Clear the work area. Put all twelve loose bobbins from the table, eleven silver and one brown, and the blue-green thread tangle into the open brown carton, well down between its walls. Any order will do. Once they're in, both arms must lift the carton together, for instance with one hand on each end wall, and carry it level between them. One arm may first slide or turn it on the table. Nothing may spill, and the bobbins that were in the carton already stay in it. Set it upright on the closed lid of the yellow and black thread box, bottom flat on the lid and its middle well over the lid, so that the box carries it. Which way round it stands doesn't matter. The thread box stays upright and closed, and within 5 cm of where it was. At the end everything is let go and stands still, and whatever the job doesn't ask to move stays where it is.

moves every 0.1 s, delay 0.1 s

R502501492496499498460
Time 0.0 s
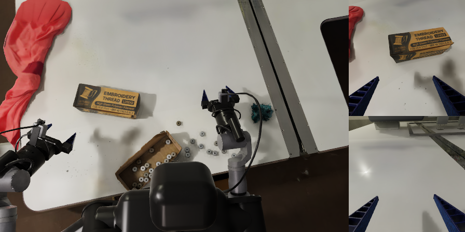C574 R550782366482529594598500519104e568775236 L395752310528560575594501465104e385715194

R504502484493497497460
R507501475490495495460e535492495
R509504469487495494468e542489497
R507504467486494493480
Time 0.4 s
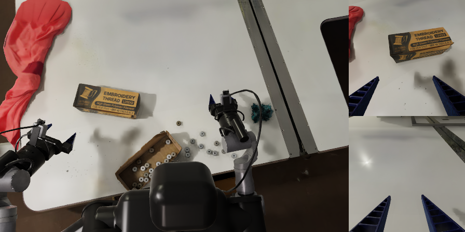C574 R553784356479544587597497525046e577772236 L395752310528560575594501465104e385715194

R506504466486494493492
R509502467486494493500
R509502468486494493500
R509500469487495493500
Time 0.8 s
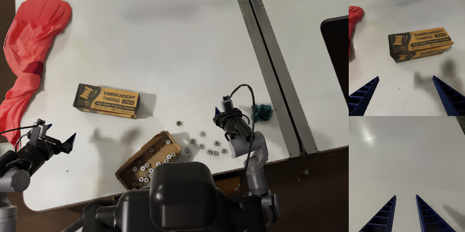C574 R556787344478562575594493534039e588768237 L395752310528560575594501465104e385715194

R508500469487494493500
R509501469487494493500
R509501469487495493500
R508501469486494494500
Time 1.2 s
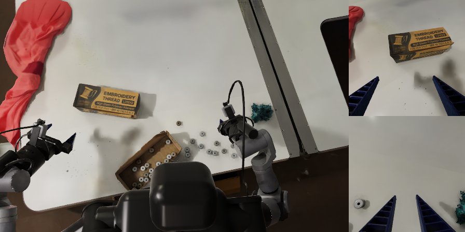C574 R561789328480580556589491544039e597761241 L395752310528560575594501465104e385715194

R508501469486494494500e529474510
R510501470487495493500e531470509
R509504467486493492500
R507503468486493493500
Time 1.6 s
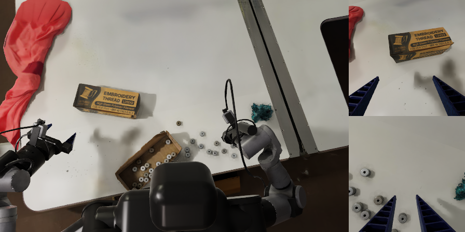C574 R564790316484591539585492552039e605753245 L395752310528560575594501465104e385715194

R508503469486494494500e518475509
R508503472487495494500e521470508
R508503475489495494500
R506503477490496495500
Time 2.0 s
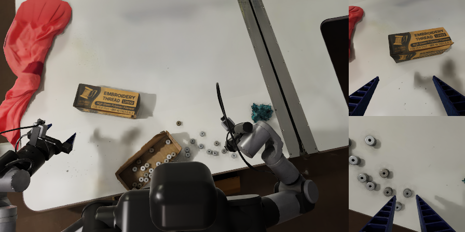C574 R568791302491598518579496561039e612743249 L395752310528560575594501465104e385715194

R506502479492497496500e511478505
R504501488495498497500e511479503
R502502491496498498500
R502503489495498498500
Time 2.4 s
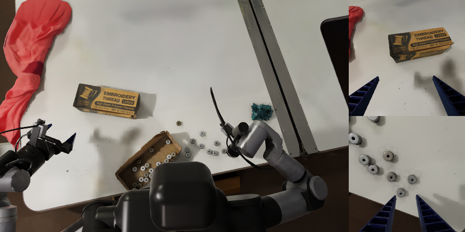C574 R570792296495599509577498564039e615737250 L395752310528560575594501465104e385715194

R503502490496498498500e507482504
R502502493496498498500e508478506
R503503494496498497500
R501504494496498498500
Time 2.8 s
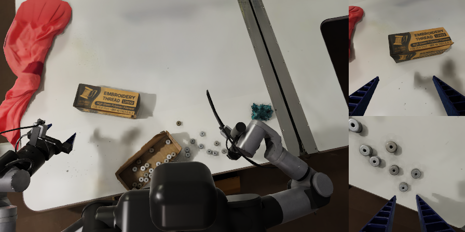C574 R571794292499600502575499566039e617731252 L395752310528560575594501465104e385715194

R501503496e504485505
R500504498e506480503
R502505498
R500506497
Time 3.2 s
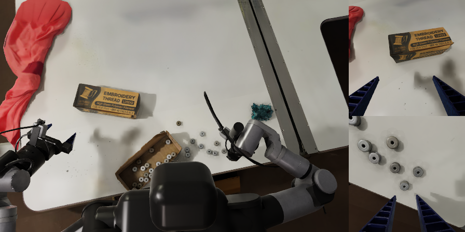C574 R572795291500600500574500567039e618726253 L395752310528560575594501465104e385715194

R501504498e502491501
R500502498e502490502
hold
hold
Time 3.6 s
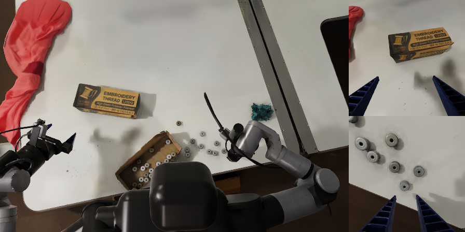C574 R572796290500600500574500567039e619725253 L395752310528560575594501465104e385715194

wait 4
R500503500
R500506500
R500506499
R500507498e501490503
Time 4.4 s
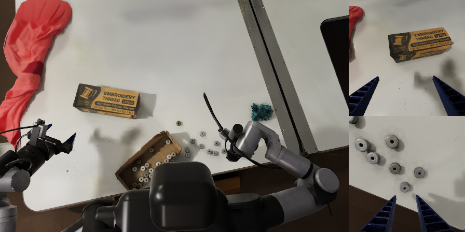C574 R572797290500600501574500567039e619724254 L395752310528560575594501465104e385715194

R500508499e502488504
R502505500
R501505500
R501506501
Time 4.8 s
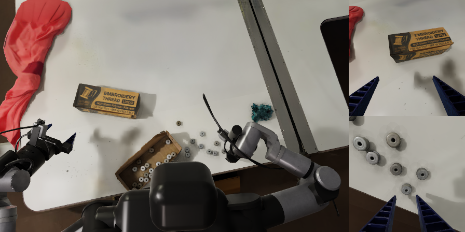C574 R572800290500600501574500567039e619722254 L395752310528560575594501465104e385715194

R500506500
R500507498
R500508498e500497502
R500507498e500496503
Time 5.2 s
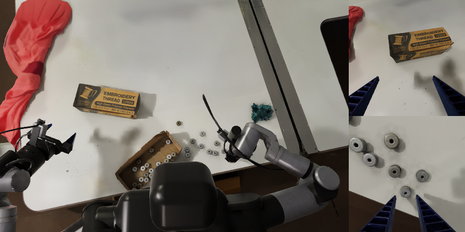C574 R571802289499600500574500567039e619723254 L395752310528560575594501465104e385715194

R502506501
R502507502
R500506501
R500505499
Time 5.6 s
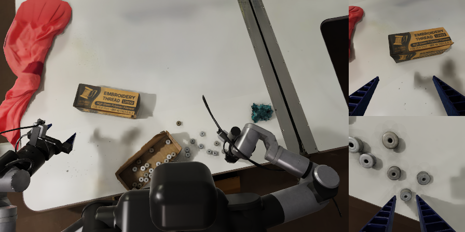C574 R571804290500600501574500567039e619722255 L395752310528560575594501465104e385715194

R501505499
R501503499499500500471
R501500499499500500471
R501500499499500500484
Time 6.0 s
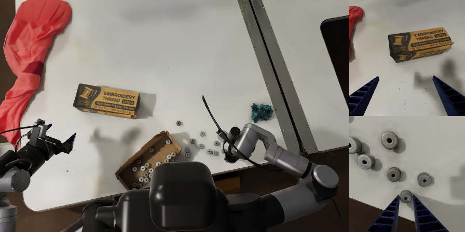C574 R571805290500600500574500567020e619723255 L395752310528560575594501465104e385715194

R501500500500500500490
R501500501500501499490
R501500501500500499490
hold
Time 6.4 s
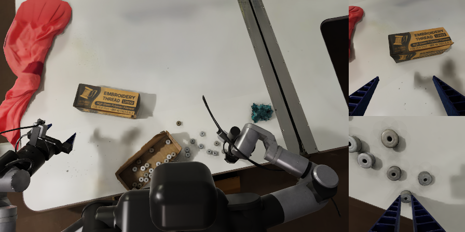C574 R571805290500600500574500567020e619723255 L395752310528560575594501465104e385715194

hold
hold
R497488501
R493477501
R476467505
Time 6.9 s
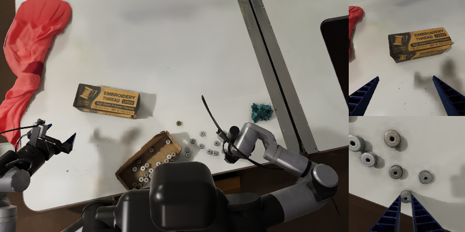C574 R571802289500600499574500567020e618723257 L395752310528560575594501465104e385715194

R462463507
R454463508e478496543
R455464507e474489545
R459466507
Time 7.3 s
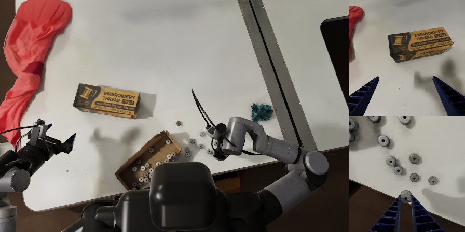C574 R555788290500600499575500566020e610722270 L395752310528560575594501465104e385715194

R461468507
R465476506e472484531
R467483505e475480526
R468491505
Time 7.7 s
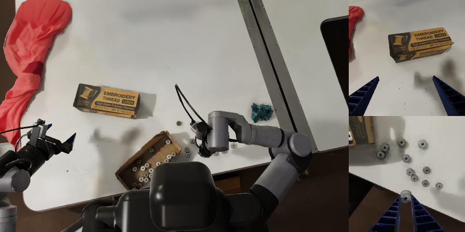C574 R538776292500600500574500567020e596718285 L395752310528560575594501465104e385715194

R466495505
R467498504e471489518
R467499505e472484517
R467500505
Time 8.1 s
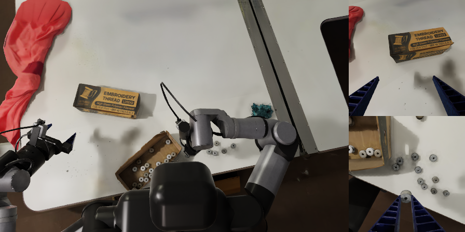C574 R524774293500600500574500567020e583714293 L395752310528560575594501465104e385715194

R466500504
R466500505
R466500505e470482509
R466500505e470477508
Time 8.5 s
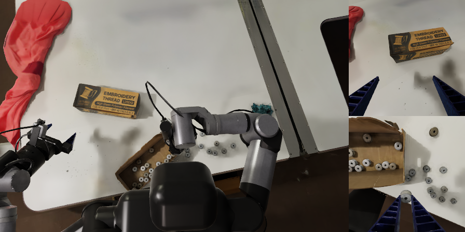C574 R509775294500600499574501568020e569712298 L395752310528560575594501465104e385715194

R467499506
R467502504
R466504504
R471513504e473492501
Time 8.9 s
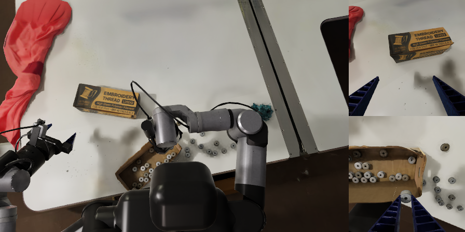C574 R495775295501600500574500567020e556707299 L395752310528560575594501465104e385715194

R476520504e478494500
R488525503
R494528501
R499528500
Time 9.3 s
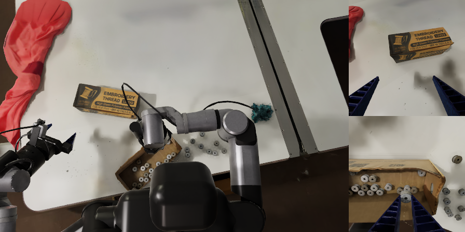C574 R489783296500600501574500567020e549707299 L395752310528560575594501465104e385715194

R500525499
R500522498
R500519498
R500512499
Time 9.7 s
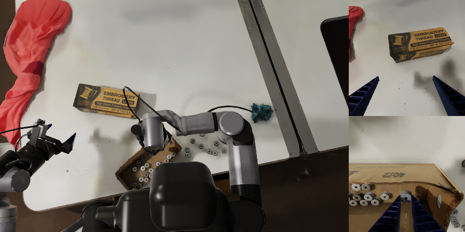C574 R489793296500600500574499567020e548713299 L395752310528560575594501465104e385715194

R500510499
R500510499
R501510498
R500506499
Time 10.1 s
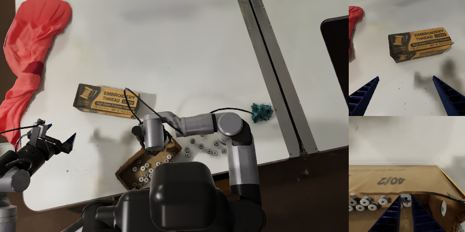C574 R489797297500600500574499567020e548715298 L395752310528560575594501465104e385715194

R500506499
R499508499
R500509499
R500506499
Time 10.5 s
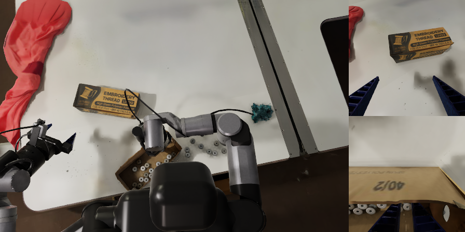C574 R489799297500600500574499567020e548716298 L395752310528560575594501465104e385715194

R500501499500501501514
R499499499500501501512
R500499499500500500508
hold
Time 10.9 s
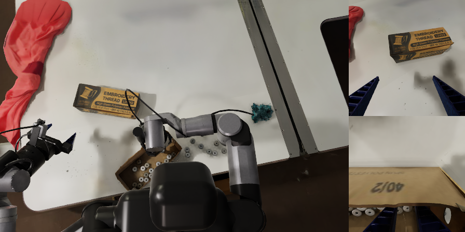C574 R489799297500600501574500567031e548716298 L395752310528560575594501465104e385715194

hold
hold
R499486499
R499473499
R502457501
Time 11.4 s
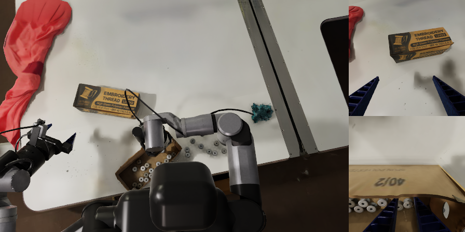C574 R489794296501600500574499567031e549713298 L395752310528560575594501465104e385715194

R506447501
R516459502500500501508
R525475502500500501508
R519490501
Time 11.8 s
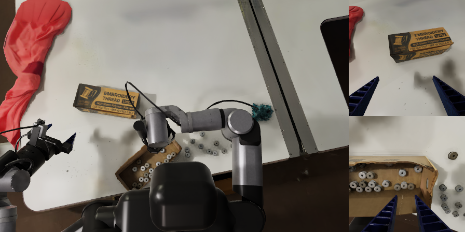C574 R496778297500600500574500567038e555705299 L395752310528560575594501465104e385715194

R520498499
R530501499e530491496
R536502500e536490494
R536503500
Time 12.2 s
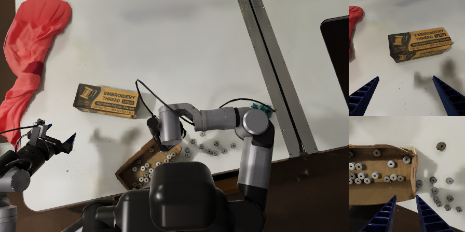C574 R506777298500600500574500567038e567702298 L395752310528560575594501465104e385715194

R536505498
R536507498
R535509499
R535510499
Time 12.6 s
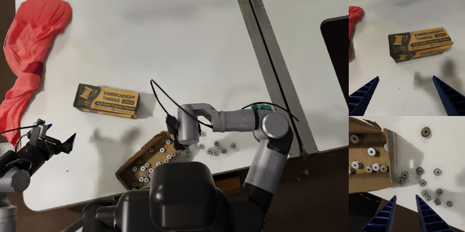C574 R519778299500600500574500567038e579701295 L395752310528560575594501465104e385715194

R535512499
R535513499
R534514498
R534515498
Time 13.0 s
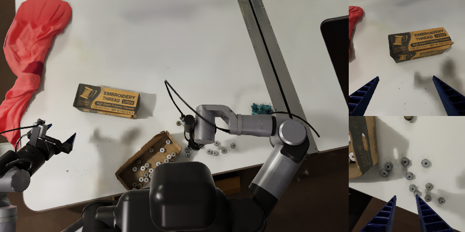C574 R535783300500600500574500567038e593702288 L395752310528560575594501465104e385715194

R533515498
R534515498
R534515499
R534515498
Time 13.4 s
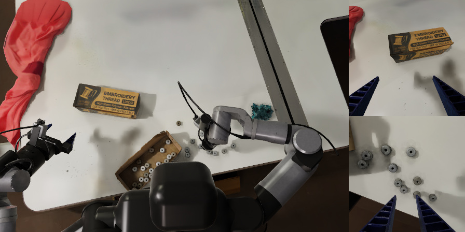C574 R549789301500600500574500567038e603702280 L395752310528560575594501465104e385715194

R532514498
R530513498
R526511499
R524510499e512504484
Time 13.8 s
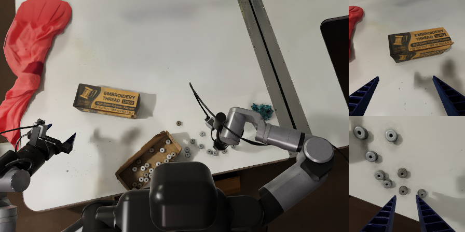C574 R561793301500600500574500568038e610702273 L395752310528560575594501465104e385715194

R515507499e507505490
R512506499
R513506500
R512505500
